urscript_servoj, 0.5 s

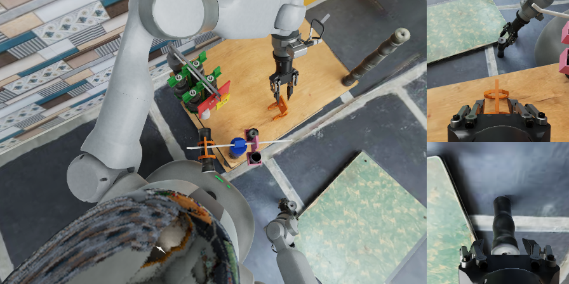R joints -55 30 -31 110 -94 -2 -55, 326 -301 122, 48 -14 -87, 27 96 0, 69. L joints 124 74 -62 -64 -75 -15 68, 538 39 471, -21 -45 -86, -90 44 -1, 38. Camera 128 8 1257, 16 14 -98, 67 -75 0
servoj([-0.9639, 0.5279, -0.5395, 1.9136, -1.6369, -0.0326, -0.9528]) # right
rq_move(74) # right
servoj([2.1624, 1.2967, -1.0818, -1.1092, -1.3165, -0.2596, 1.1816]) # left
rq_move(154) # left

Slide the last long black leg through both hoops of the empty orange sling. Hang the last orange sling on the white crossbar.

servoj([-0.9637, 0.5279, -0.5395, 1.9125, -1.6361, -0.0337, -0.9441]) # right
rq_move(255) # right
servoj([2.1799, 1.2868, -1.1151, -1.0973, -1.2872, -0.2446, 1.2005]) # left
rq_move(255) # left
